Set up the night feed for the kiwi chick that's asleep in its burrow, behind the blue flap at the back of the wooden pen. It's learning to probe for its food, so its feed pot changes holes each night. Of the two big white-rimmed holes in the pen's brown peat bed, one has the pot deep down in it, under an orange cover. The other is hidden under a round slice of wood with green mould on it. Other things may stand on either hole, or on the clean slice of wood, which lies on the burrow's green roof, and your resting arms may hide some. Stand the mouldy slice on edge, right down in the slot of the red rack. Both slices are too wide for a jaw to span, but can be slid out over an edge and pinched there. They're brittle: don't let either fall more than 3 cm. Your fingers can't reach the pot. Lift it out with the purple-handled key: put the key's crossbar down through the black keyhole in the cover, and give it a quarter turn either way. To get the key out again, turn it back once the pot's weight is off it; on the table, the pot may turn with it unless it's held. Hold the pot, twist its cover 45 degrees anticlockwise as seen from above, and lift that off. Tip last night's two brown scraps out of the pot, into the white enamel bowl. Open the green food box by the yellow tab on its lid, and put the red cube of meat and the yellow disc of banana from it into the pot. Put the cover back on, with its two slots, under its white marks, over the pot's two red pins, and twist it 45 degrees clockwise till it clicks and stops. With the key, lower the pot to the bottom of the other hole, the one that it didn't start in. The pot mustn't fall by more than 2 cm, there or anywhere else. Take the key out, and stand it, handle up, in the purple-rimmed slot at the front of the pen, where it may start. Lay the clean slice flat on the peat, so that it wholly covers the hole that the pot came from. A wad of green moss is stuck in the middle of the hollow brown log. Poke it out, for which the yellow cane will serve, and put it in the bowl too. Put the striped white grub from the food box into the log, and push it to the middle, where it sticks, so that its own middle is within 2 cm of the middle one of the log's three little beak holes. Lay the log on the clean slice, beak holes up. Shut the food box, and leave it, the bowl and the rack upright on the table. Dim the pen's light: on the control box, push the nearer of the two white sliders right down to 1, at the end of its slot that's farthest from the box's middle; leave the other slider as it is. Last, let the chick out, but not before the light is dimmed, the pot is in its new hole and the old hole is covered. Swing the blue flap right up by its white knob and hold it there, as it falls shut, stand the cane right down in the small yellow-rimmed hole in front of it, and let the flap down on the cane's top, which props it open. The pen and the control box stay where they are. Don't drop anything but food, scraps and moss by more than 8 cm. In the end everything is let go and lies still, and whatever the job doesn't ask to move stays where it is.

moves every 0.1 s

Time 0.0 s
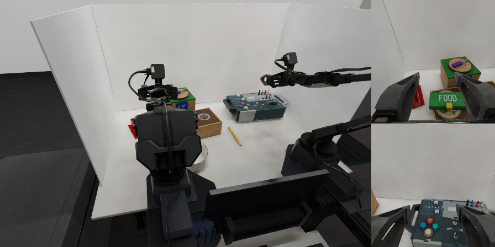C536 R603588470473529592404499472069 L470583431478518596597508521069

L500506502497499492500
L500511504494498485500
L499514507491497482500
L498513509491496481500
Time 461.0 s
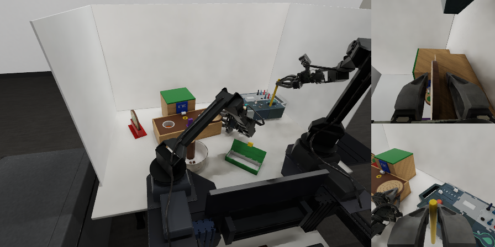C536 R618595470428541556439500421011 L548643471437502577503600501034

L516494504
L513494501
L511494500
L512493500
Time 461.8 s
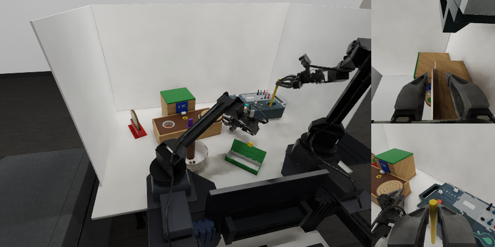C536 R618595470428541556439500421011 L554643474436502577503600500034

L510493499
L508494498
L506494497
L506494497
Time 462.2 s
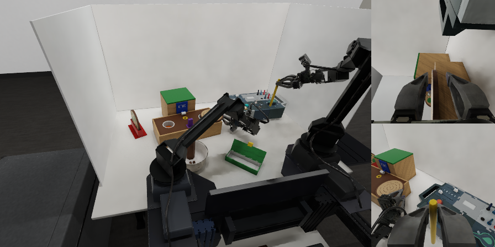C536 R618595470428541556439500421011 L555643474436502577504600501034

L506494497
L505494497
L505494497
L505494497
L505494497
L505494497
L506494497
L504495498
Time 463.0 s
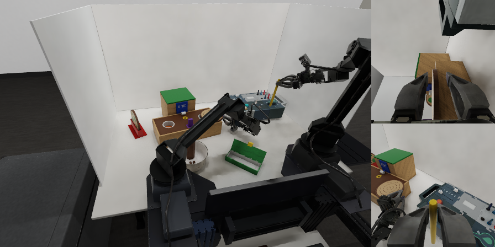C536 R618595470428541556439500421011 L556643473436501577502600500034

L502495500
L501495501
L501495501
L501495501
L500496501
L501496501
L501496501
L500495501
L501496501
L500496501
L501496501
L500496501
L500496501
L500496501
L501496501
L501496501
L500496501
L500495501501500500466
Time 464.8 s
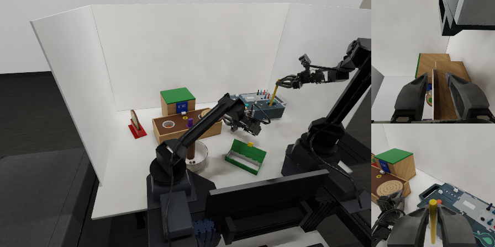C536 R618595470428541556439500421011 L556643473437501577502600500027

L501496501500500500466
L501496501500500500480
L500497501
L501497500
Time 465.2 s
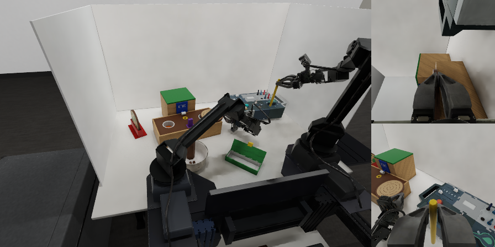C536 R618595470428541556439500421011 L556642473437501577501600500000

L500496501
L495496499
L490496498
L487495497
L486494497
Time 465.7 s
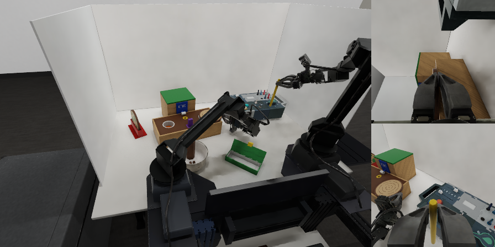C536 R618595470428541556439500421011 L554643472437501578501600499000

L486494498
L485494500
L486495501
L486495500
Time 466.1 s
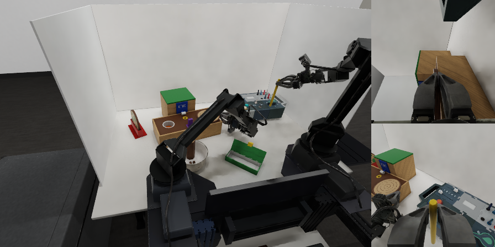C536 R618595470428541556439500421011 L551642470437501578501600500000

L487495500
L487495500
L489496501
L491496502
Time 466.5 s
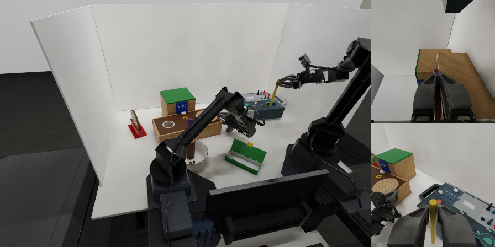C536 R618595470428541556439500421011 L548642470437501578501600500000

L494496502
L494496502
L495496502
L496497502
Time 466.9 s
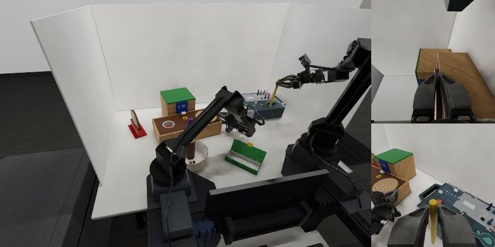C536 R618595470428541556439500421011 L548641470437501578501600500000

L496498502
L496498502
L496498502
L496498502
L496498502
L496499501
L496499501
L497500500
L496500501
L496500501
L497500500
L497500501
L497500501
L496500501
L497500500
L497500500
L499486501
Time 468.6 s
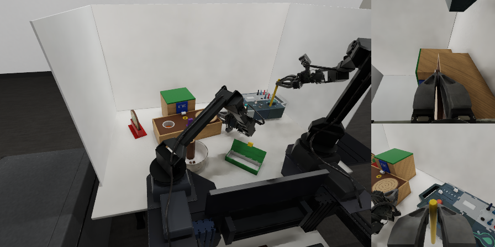C536 R618595470428541556439500421011 L547641470438501578502600500000

L500471500500499501500
L506456504501499500500
L512450506502499498500
L515471491495499493540
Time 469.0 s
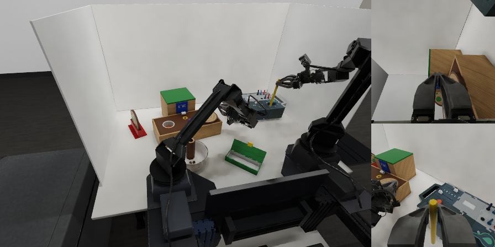C536 R618595470428541556439500421011 L548628471436502577503600500005

L515493477488498489540
L519506468484499486540
L524509464483500484533
L524507465484500483520
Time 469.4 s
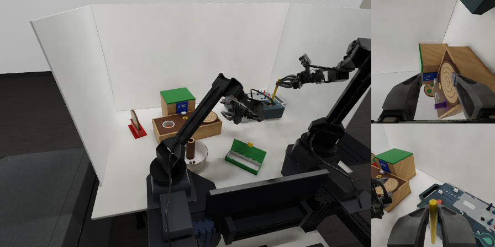C536 R618595470428541556439500421011 L552628463435526572521596484059

L522506466484499483509
L522506467484499483500
L523506467483499483500
L523506466483499483500
